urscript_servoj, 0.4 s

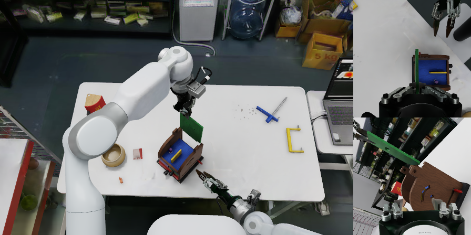R joints -23 18 -61 121 113 24 -5, 404 -80 179, 72 64 -29, 14 -53 -83, 62. L joints 128 86 -83 -52 -49 -5 80, 575 -22 324, -11 -12 -99, -76 65 0, 6. Camera 48 -13 1338, 46 3 -89, 3 -100 -2
servoj([-0.3990, 0.3180, -1.0700, 2.1185, 1.9698, 0.4235, -0.0882]) # right
rq_move(79) # right
servoj([2.2260, 1.5029, -1.4505, -0.9013, -0.8483, -0.0874, 1.4041]) # left
rq_move(238) # left

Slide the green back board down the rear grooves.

rq_move(76) # right
servoj([2.2361, 1.5025, -1.4462, -0.9104, -0.8420, -0.0857, 1.3886]) # left
rq_move(255) # left
